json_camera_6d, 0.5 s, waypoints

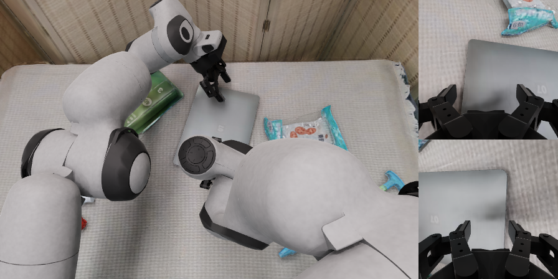R 12 71 846, 11 13 99, -24 96 -11, 54. L 50 -161 958, 55 60 58, -25 78 -57, 85. Camera 863, -3 -41 -91
{"right": {"position": [0.012, 0.071, 0.846], "rotation": [0.965, 0.226, -0.135, -0.241, 0.965, -0.106], "gripper": 0.054}, "left": {"position": [0.050, -0.161, 0.958], "rotation": [0.800, -0.167, -0.576, -0.248, 0.783, -0.571], "gripper": 0.085}}

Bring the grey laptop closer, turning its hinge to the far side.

{"right": {"position": [0.013, 0.071, 0.846], "rotation": [0.965, 0.227, -0.134, -0.242, 0.964, -0.107], "gripper": 0.054}, "left": {"position": [0.045, -0.164, 0.956], "rotation": [0.827, -0.170, -0.536, -0.222, 0.777, -0.589], "gripper": 0.085}}
